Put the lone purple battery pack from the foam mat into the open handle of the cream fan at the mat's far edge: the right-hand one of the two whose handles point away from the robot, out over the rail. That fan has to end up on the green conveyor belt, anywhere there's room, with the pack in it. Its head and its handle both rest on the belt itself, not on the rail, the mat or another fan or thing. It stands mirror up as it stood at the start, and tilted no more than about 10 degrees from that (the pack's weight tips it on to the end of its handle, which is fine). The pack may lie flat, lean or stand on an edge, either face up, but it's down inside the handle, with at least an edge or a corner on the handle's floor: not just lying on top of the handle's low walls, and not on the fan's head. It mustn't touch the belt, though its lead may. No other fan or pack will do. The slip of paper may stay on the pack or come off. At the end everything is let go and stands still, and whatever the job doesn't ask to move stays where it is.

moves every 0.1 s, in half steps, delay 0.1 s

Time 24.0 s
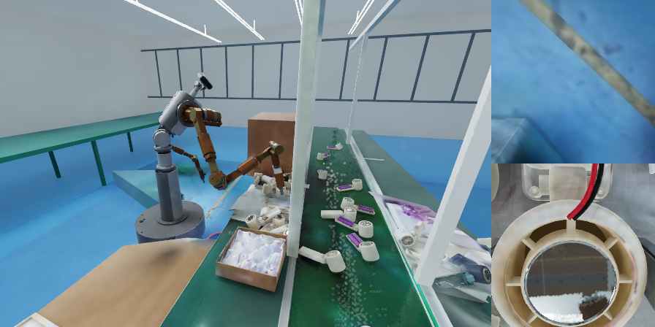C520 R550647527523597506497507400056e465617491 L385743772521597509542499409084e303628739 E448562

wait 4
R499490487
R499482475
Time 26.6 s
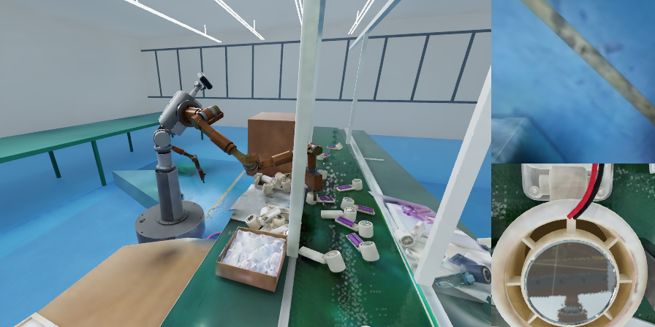C520 R592650512511599494511492401056e504599497 L385743772520597509542499409084e302628739 E448562

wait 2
R500502500
R500504500
R500506500
R500506500
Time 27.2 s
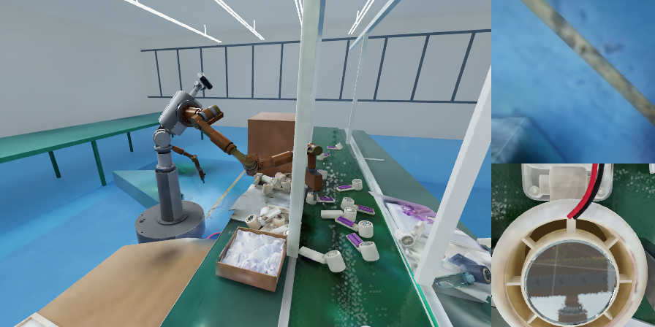C520 R592650512511599494511493401056e504599497 L385743772520597509542499409084e302628739 E448562

R499504498
R499502498
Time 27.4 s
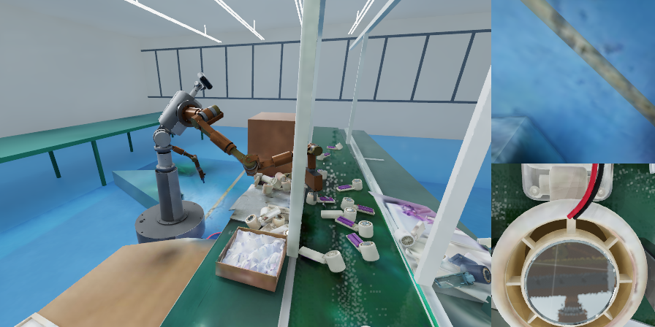C520 R592651512511599494511493401056e504599498 L385743772520597509542499409084e302628739 E448562

R500504500
R500506500
R500500500
R500500500
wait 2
R500500500500500500516
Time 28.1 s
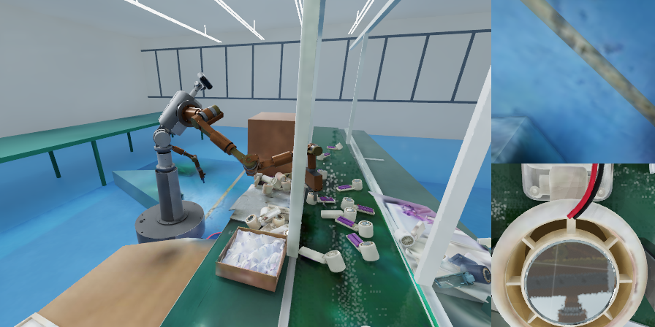C520 R592651512512599494511493401056e504599498 L385743772520597509542499409084e302628739 E448562

R500500500500500500516
R500502500500500500510
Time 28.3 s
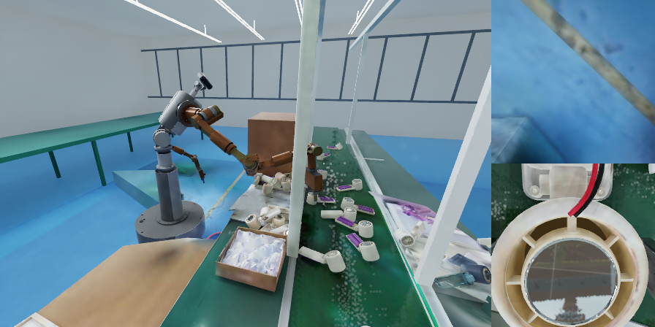C520 R592651512512599494511492401067e504599498 L385743772520597509542499409084e302628739 E448562

hold
hold
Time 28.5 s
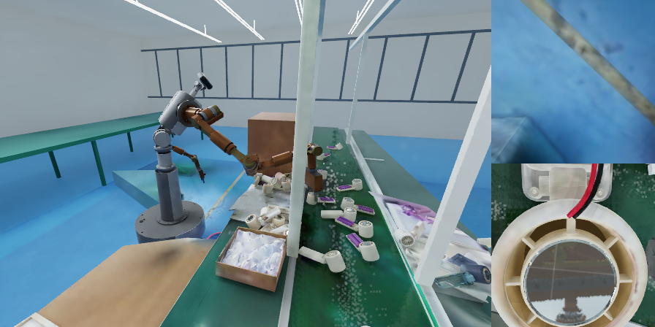C520 R592651512512599494511492401072e504599498 L385743772520597509542499409084e302628739 E448562

hold
R498478501
R494458502
R498446501502500499500
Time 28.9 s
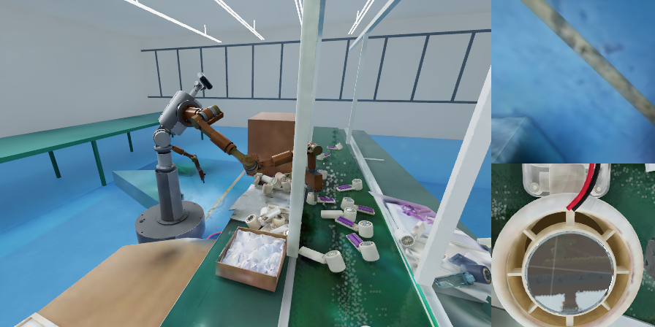C520 R592649512512599493511492401072e504598497 L385743772520597509542499409084e302628739 E448562

R502436499505500496500
R506426500508500493500
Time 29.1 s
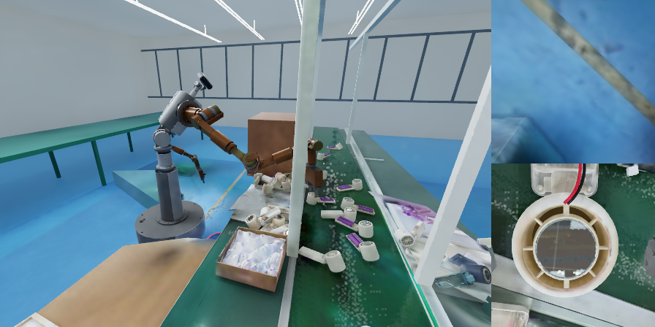C520 R592642512513599494511493401072e505596496 L385743772520597509542499409084e302628739 E448562

R510420498510500492500
R509434496507500495500
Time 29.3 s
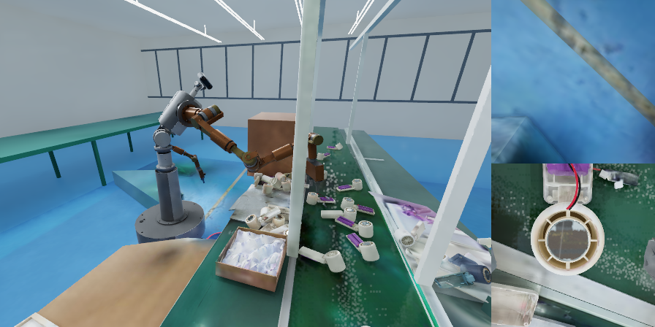C520 R593634512515599498511496401072e506594495 L385743772520597509542499409084e302628739 E448562

R506450498505498496500
R504474500
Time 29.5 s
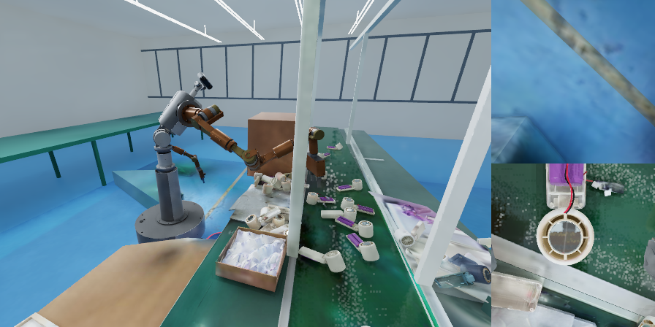C520 R593627512517599500510498401072e506591494 L385743772520597509542499409084e302628739 E448562

R502494499
hold
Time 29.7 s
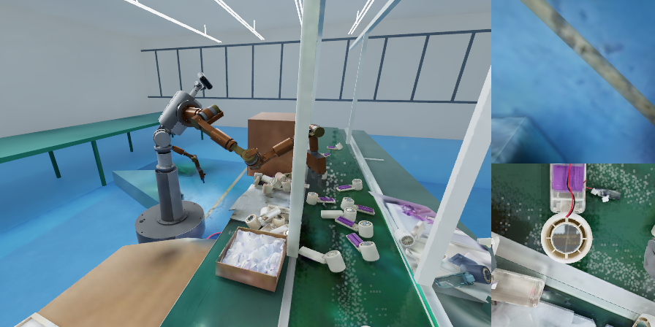C520 R594624511519598501511499401072e507590493 L385743772520597509542499409084e302628739 E448562

hold
hold
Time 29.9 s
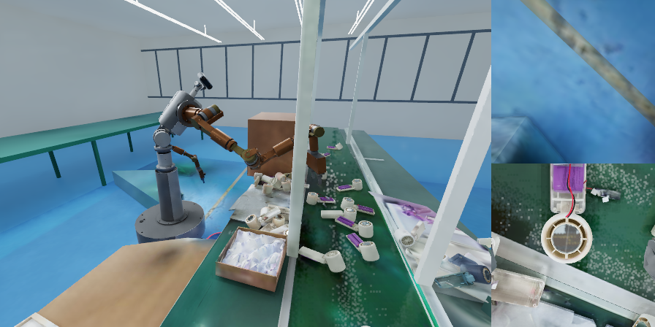C520 R594624511519598501511499401072e507590493 L385743772520597509542499409084e302628739 E448562

hold
hold
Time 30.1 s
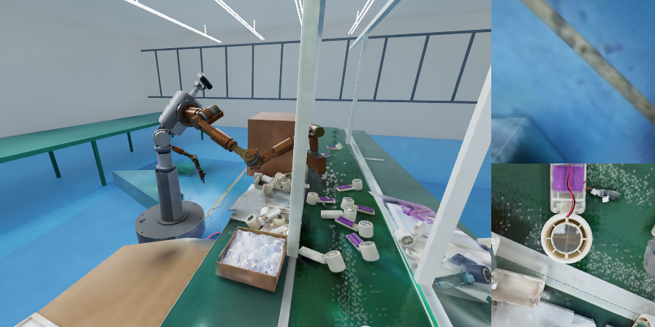C520 R594624511519598501511499401072e507590493 L385743772520597509542499409084e302628739 E448562

hold
hold
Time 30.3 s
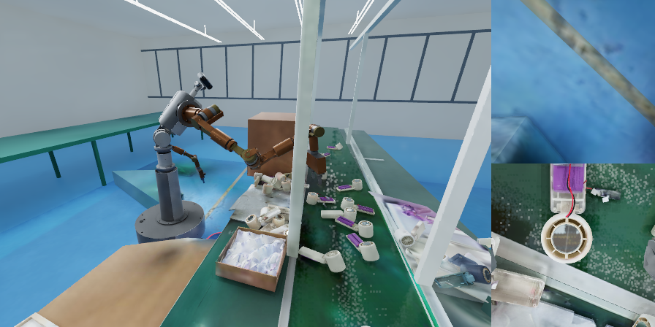C520 R594624511519598501511499401072e507590493 L385743772520597509542499409084e302628739 E448562

hold
hold
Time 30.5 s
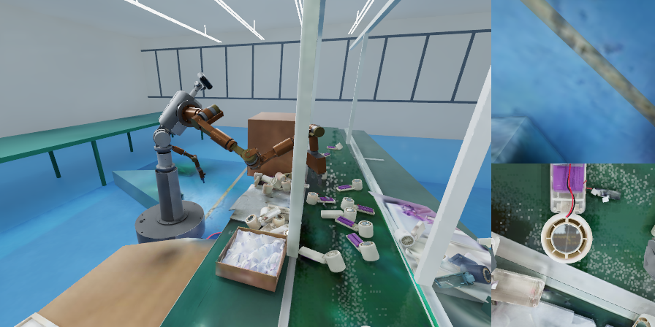C520 R594624511519598501511499401072e507590493 L385743772520597509542499409084e302628739 E448562

hold
hold
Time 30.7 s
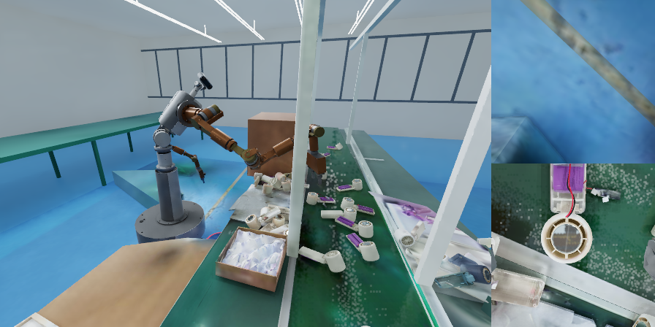C520 R594624511519598501511499401072e507590493 L385743772520597509542499409084e302628739 E448562

hold
hold
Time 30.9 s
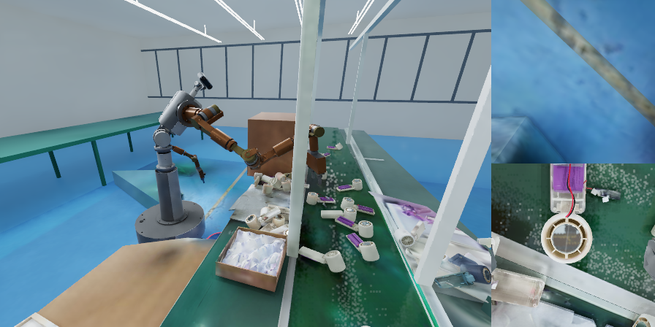C520 R594624511519598501511499401072e507590493 L385743772520597509542499409084e302628739 E448562

done
